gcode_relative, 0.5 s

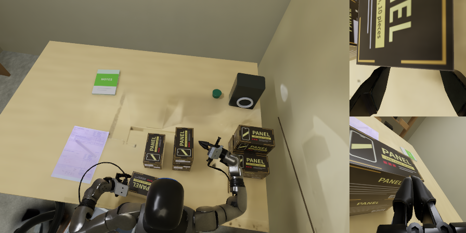R 343 -125 192, 45 89 -8, 72 -31 62, 0. L 159 207 43, 31 -59 -74, -86 16 -49, 67. Camera -100 -15 1121, 53 2 -85, 8 -100 2

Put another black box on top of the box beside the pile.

T1 G91 G1 X-1.4 Y1.9 Z0.3 A-0.4 B0.0 C0.3 S0.0
T2 G91 G1 X3.8 Y19.1 Z37.8 A2.3 B-0.4 C1.6 S64.6
